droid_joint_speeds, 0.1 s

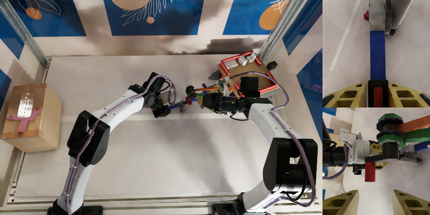R joints -3 99 65 -24 -58 15, 388 -182 154, 32 84 -44, 19 -52 -83, 34. L joints -35 133 106 -37 17 31, 423 -45 42, 18 -47 -86, -93 -36 0, 18. Camera -37 -10 905, 48 -1 -88, -2 -100 0

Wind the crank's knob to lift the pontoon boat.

[0.00, -0.01, 0.01, -0.04, 0.01, -0.03, 0.63, 0.00, 0.00, 0.00, 0.00, 0.00, 0.00, 0.82]
